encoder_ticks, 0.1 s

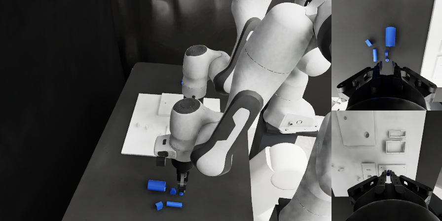R joints 19 5 2 -156 1 161 63, 372 -106 59, -1 1 -100, -100 -4 1, 12. L joints -16 3 6 -159 -1 162 -56, 380 188 61, 0 0 -100, 4 -100 0, 32. Camera 345 798 880, 11 -76 -64, -99 -15 0
2263,2109,2069,274,2059,3879,2764,12,1871,2083,2115,241,2036,3890,1416,32

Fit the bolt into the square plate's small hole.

2271,2105,2066,267,2033,3887,2795,0,1871,2083,2115,241,2036,3890,1416,32
